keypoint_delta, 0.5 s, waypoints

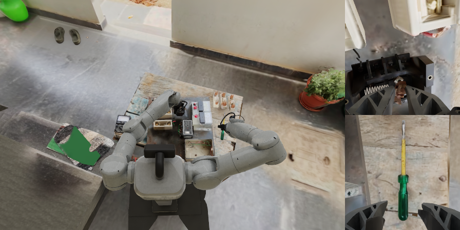R 386 1249 536, 8 92 39, 98 0 -21, 40. L 73 1304 743, 23 93 28, 14 -32 94, 11. Camera 1382, 1 89 46, 100 -2 0

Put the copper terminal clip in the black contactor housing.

R500500500504500499495500501 L501510502499504489502497509
